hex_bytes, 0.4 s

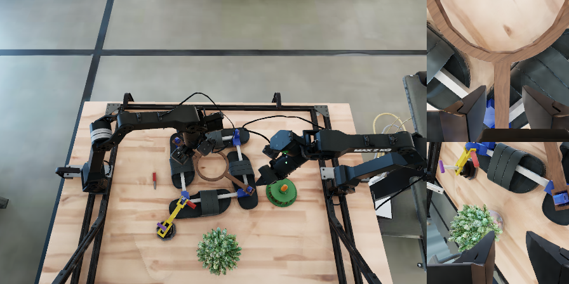R 153 841 253, -61 73 -31, 59 68 44, 25. L -75 950 415, -1 100 -1, -59 -1 -81, 30. Camera 1054, 0 90 43, 100 0 0

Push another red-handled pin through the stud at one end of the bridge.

800800800800800800ADD60DA6B83F7709CEBD59CE
